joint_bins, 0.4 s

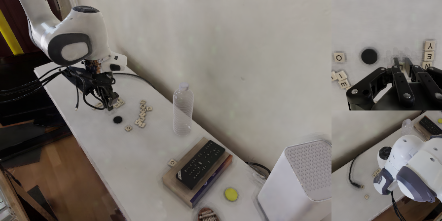R joints -2 38 -1 -138 3 174 -3, 445 -23 28, -4 0 -100, 2 100 0, 17. Camera 177 -588 575, 51 50 -70, 69 -73 -3

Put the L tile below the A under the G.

128 128 128 128 127 129 130 0
